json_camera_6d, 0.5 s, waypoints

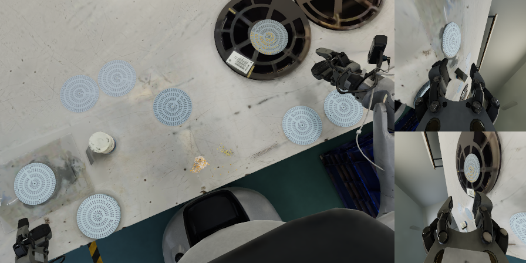R 337 -203 748, -50 -63 59, 27 53 80, 48. L -446 252 724, -39 -71 59, -21 -55 -80, 47. Camera 859, 0 -16 -99
{"right": {"position": [0.337, -0.203, 0.748], "rotation": [0.823, -0.561, 0.092, 0.273, 0.533, 0.801], "gripper": 0.048}, "left": {"position": [-0.446, 0.252, 0.724], "rotation": [-0.896, 0.440, -0.067, -0.212, -0.554, -0.805], "gripper": 0.047}}

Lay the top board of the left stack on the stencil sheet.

{"right": {"position": [0.336, -0.203, 0.748], "rotation": [0.823, -0.561, 0.090, 0.275, 0.532, 0.801], "gripper": 0.048}, "left": {"position": [-0.439, 0.266, 0.682], "rotation": [-0.895, 0.441, -0.071, -0.215, -0.565, -0.797], "gripper": 0.048}}
